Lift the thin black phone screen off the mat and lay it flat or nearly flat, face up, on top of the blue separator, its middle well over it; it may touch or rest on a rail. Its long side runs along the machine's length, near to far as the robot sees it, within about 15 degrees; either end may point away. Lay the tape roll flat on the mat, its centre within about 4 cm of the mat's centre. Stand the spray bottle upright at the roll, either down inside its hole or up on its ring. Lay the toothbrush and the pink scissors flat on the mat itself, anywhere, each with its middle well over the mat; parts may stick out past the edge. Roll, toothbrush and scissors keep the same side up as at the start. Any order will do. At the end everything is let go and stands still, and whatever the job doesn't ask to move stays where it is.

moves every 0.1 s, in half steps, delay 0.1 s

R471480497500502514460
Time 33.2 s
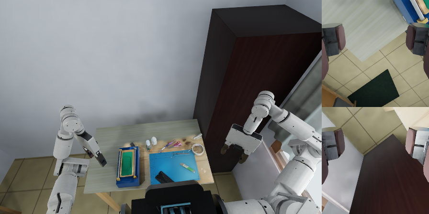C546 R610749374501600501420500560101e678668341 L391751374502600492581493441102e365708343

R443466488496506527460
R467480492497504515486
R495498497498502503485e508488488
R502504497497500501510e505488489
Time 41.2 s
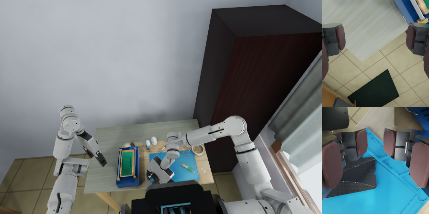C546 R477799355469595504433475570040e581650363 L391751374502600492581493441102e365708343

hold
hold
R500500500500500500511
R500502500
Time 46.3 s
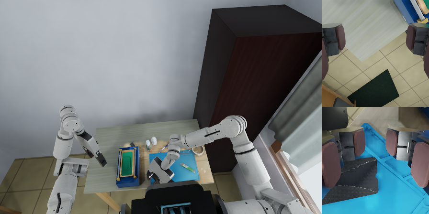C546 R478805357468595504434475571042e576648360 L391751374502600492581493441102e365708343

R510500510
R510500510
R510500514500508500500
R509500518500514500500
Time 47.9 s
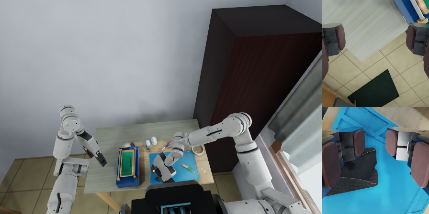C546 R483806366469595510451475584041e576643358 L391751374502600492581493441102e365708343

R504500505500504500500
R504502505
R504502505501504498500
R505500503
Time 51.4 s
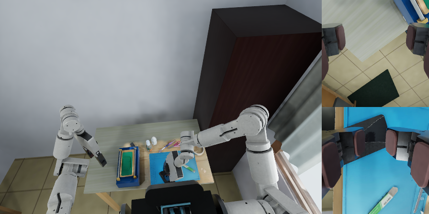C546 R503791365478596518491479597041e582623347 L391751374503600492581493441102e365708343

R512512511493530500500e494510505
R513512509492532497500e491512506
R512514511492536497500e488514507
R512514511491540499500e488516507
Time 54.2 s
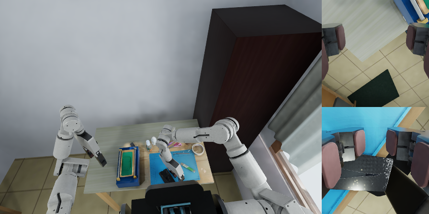C546 R525804360526596492561478424041e564651355 L391751374503600492581493441102e365708343

R500500486502524494500e493512500
R502498489501520496500e493510500
R501500491501516496500e497506501
R501500496502510497500e496506499
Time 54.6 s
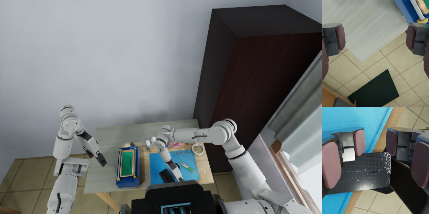C546 R525804357528595488546476414042e562654355 L391751374503600492581493441102e365708343

R499500494500506500500e500502500
Re500500500
hold
hold
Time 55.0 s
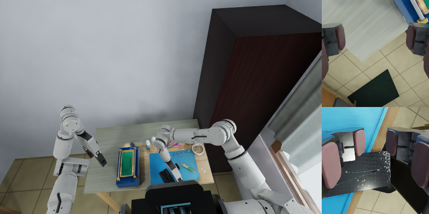C546 R525804356528595487542476413042e562654355 L391751374503600492581493441102e365708343

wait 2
R502502501
R503502502
R503502502
R503502502
R503502502
R503500502501502498500
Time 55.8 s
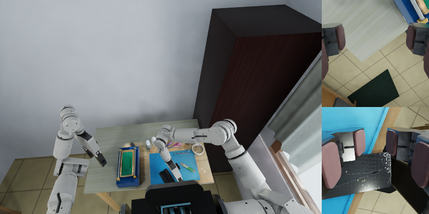C546 R526804357528595487542476412042e562654355 L391751374503600492581493441102e365708343

R502502501
hold
R500504500
R500504500
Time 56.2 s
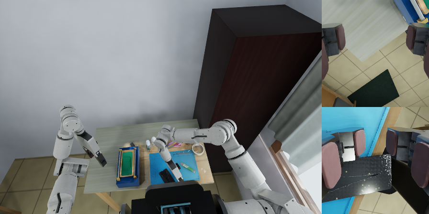C546 R527804357529595488541476412042e562654355 L391751374503600492581493441102e365708343

R500504500
R500504500
R500504500
R500504500
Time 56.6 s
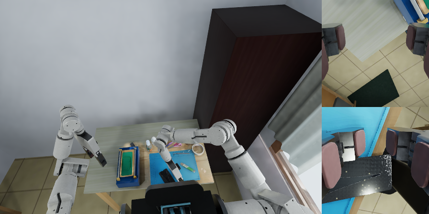C546 R527805357529595487541476412042e562655355 L391751374503600492581493441102e365708343

R500504500
R500504500
R500504500
R500500500
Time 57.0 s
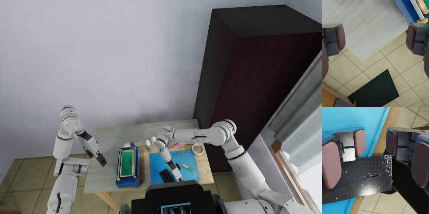C546 R527806357529595487541476412041e562655355 L391751374503600492581493441102e365708343

R500500500
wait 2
R497500498
R495498497
R492500494
R487502494
R487500494
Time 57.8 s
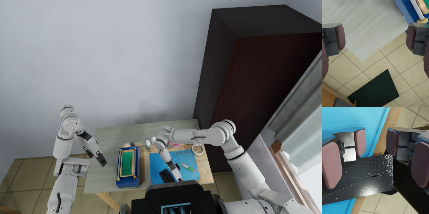C546 R527806357530595488540476411041e561655355 L391751374503600492581493441102e365708343

R488500492
R480502487498508503500
R477502484497514505500
R500500500500500500500
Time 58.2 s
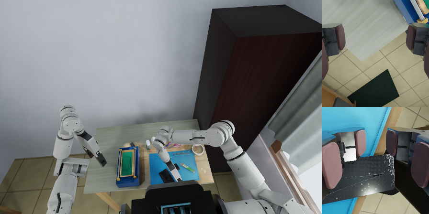C546 R525806356529595488538477410041e560656354 L391751374503600492581493441102e365708343

R500500500500500500500
R499504497
R507500504
Re502498501
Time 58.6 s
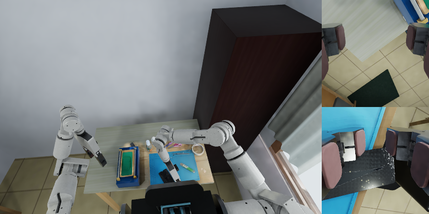C546 R523806355527595486536476410042e561656355 L391751374503600492581493441102e365708343

R503500502500496500500
R508500506500490500500
R505500503500494500500
R500502500
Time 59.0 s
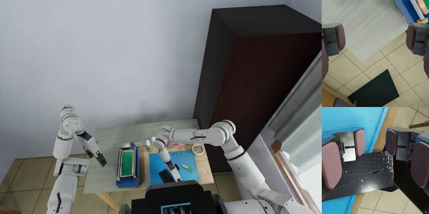C546 R525806356528595487539476411042e561656355 L391751374503600492581493441102e365708343

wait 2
R498502499
R497502498
R495502497
R494502498
R487502491499506502500
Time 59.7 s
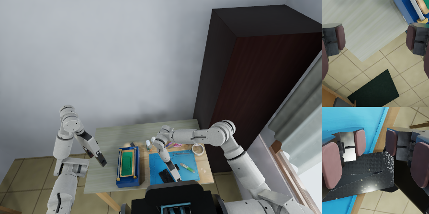C546 R525806356528595487539476411041e561656355 L391751374503600492581493441102e365708343

R480500484498514503500
R486500488499510502500
R487502491499510502500
R483502489499512502500
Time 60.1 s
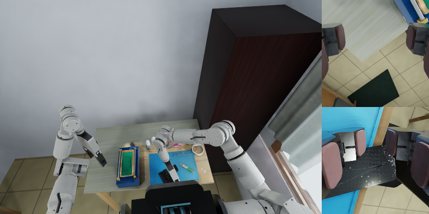C546 R522806354526595484532476408041e561657355 L391751374503600492581493441102e365708343

R485500487499510502500
R500500500500500500500
R500500500500500500500
R498508496499498502506
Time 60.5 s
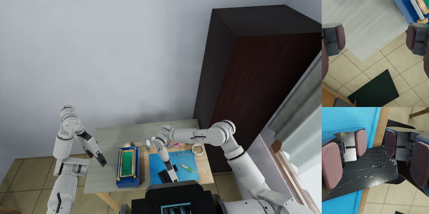C546 R520805354525595483527477407040e561656355 L391751374503600492581493441102e365708343

R504504501500500500505
hold
R500500500500500500506
hold
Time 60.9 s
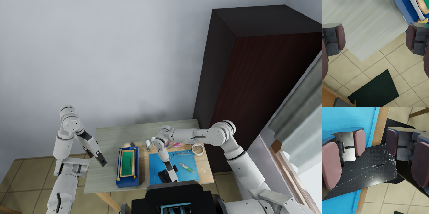C546 R520806353524596483528476407042e561657355 L391751374503600492581493441102e365708343

hold
hold
R500500500500500500507
hold
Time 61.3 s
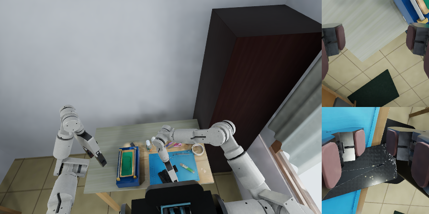C546 R520806353524596483528476407042e561656355 L391751374503600492581493441102e365708343

R509490504
R519480508
R511446505500500500506
R502416501
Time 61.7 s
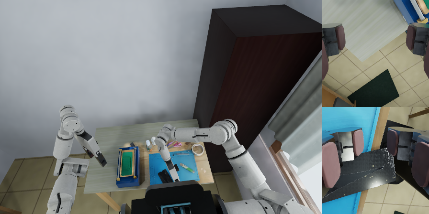C546 R523802354525595483527476407044e563654356 L391751374503600492581493441102e365708343

R496446502
R498488503499500502511
hold
hold
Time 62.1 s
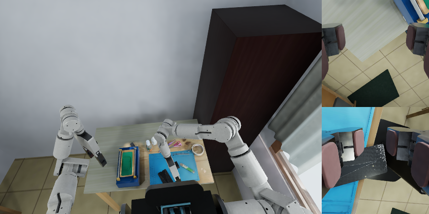C546 R522793354524596483528476407039e566648355 L391751374503600492581493441102e365708343

R502500501500500500507
hold
hold
hold
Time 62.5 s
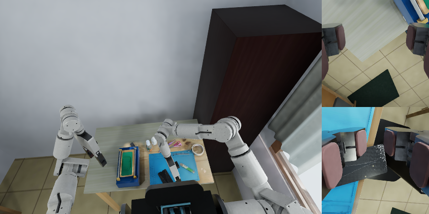C546 R522793354524596482528476407036e566649355 L391751374503600492581493441102e365708343

R500500500500500500510
hold
hold
R500500500500500500511
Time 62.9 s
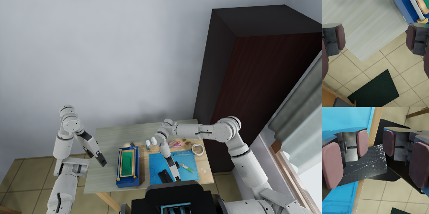C546 R522793354524596482528476407039e566649355 L391751374503600492581493441102e365708343

hold
hold
R500500500500500500508
R500500500500500500505
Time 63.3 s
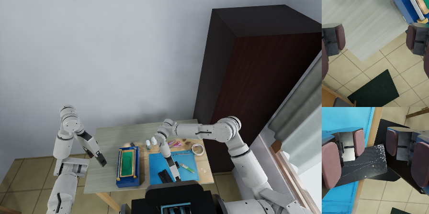C546 R522793354524596482528476407044e566649355 L391751374503600492581493441102e365708343

hold
R500500500500500500505
R500500500500500500508
hold
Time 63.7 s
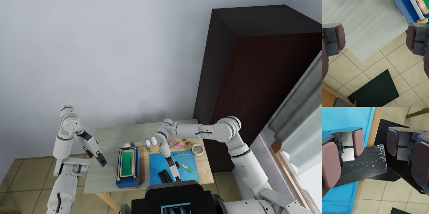C546 R522793354524596482528476407042e566649355 L391751374503600492581493441102e365708343

hold
R500500500500500500512
hold
hold
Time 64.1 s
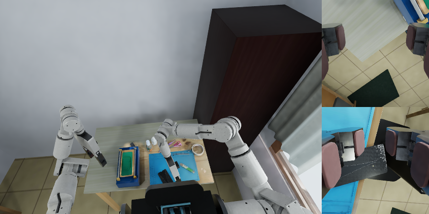C546 R522793354524596482528476407037e566649355 L391751374503600492581493441102e365708343

R500500500500500500508
hold
hold
R500500500500500500507
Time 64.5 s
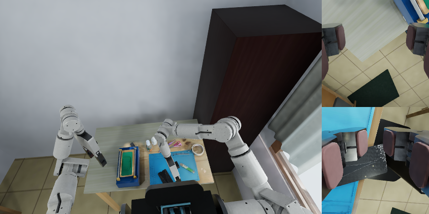C546 R522793354524596482528476407036e566649355 L391751374503600492581493441102e365708343

R500500500500500500507
hold
hold
R500500500500500500511
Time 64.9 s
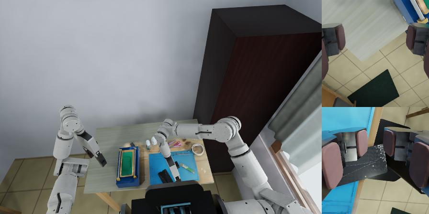C546 R522793354524596482528476407040e566649355 L391751374503600492581493441102e365708343

hold
hold
R500500500500500500511
hold
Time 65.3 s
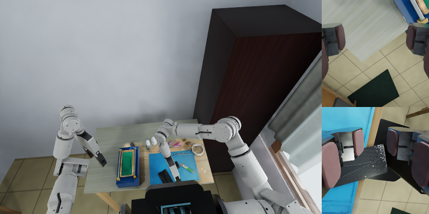C546 R522793354524596482528476407044e566649355 L391751374503600492581493441102e365708343

hold
R500500500500500500509
hold
hold
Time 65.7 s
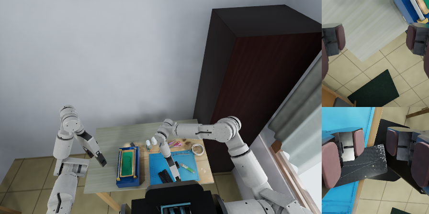C546 R522793354524596482528476407040e566649355 L391751374503600492581493441102e365708343

R500500500500500500506
R500500500500500500508
hold
hold
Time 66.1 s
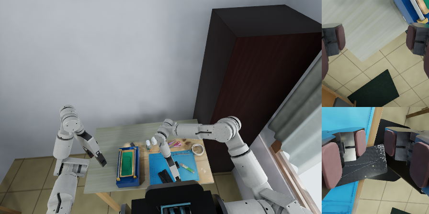C546 R522793354524596482528476407035e566649355 L391751374503600492581493441102e365708343

R500500500500500500512
hold
hold
R500500500500500500508
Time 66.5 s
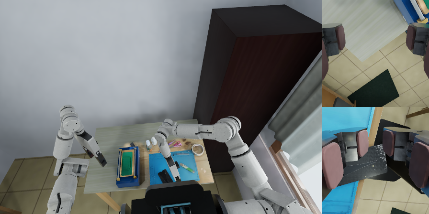C546 R522793354524596482528476407038e566649355 L391751374503600492581493441102e365708343

R500500500500500500505
hold
R500500500500500500506
R500500500500500500507
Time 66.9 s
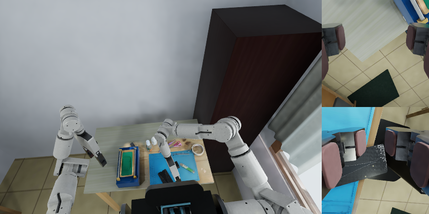C546 R522793354524596482528476407045e566649355 L391751374503600492581493441102e365708343

hold
hold
R500500500500500500512
hold
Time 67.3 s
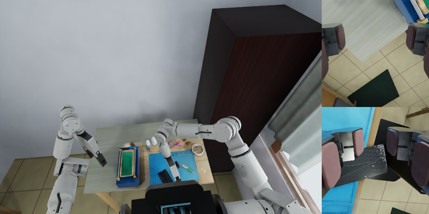C546 R522793354524596482528476407044e566649355 L391751374503600492581493441102e365708343

hold
R498500499500500500510
hold
hold
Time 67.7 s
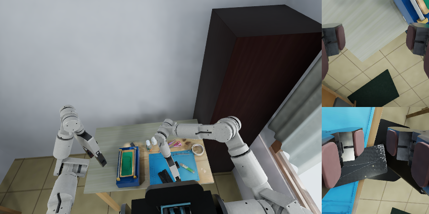C546 R522793354524596482528476407040e566649355 L391751374503600492581493441102e365708343

R500500500500500500506
hold
hold
hold
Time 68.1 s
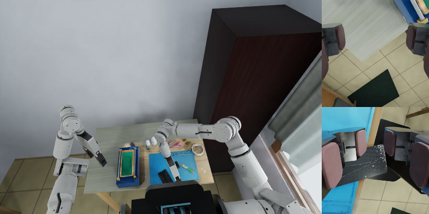C546 R522793354524596482528476407035e566649355 L391751374503600492581493441102e365708343

R500500500500500500510
hold
hold
R500500500500500500510
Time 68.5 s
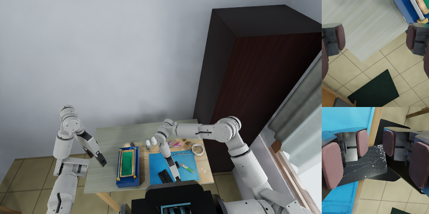C546 R522793354524596482528476407039e566649355 L391751374503600492581493441102e365708343

hold
R501500503e501498498
R504498512501496503507e508496503
R509496523499490504500e518496510
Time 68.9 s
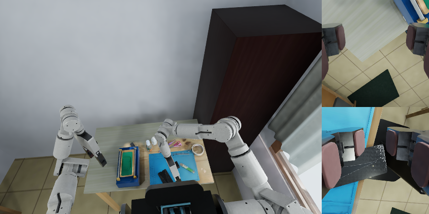C546 R522793354523596482528476407044e567648355 L391751374503600492581493441102e365708343

R512494532498486506500e525498512
R514496541499484509505e532496517
R520494550498480511506e540496520
R526494558498476511500e546498521
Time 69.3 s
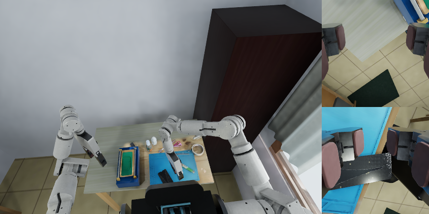C546 R525792362520597484541477412043e573647358 L391751374503600492581493441102e365708343

R529494563499474512500e550498522
R533494566499472512512e557498522
R541494571499470512500e563500521
R545496572498468513500e569500520
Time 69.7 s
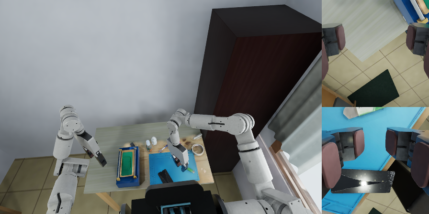C546 R532791376515598487561481423038e584647362 L391751374503600492581493441102e365708343

R551498571499468512509e573502518
R557500570502466511505e574504516
R558500568501464513500e578504514
R564500565502466511506e578506510
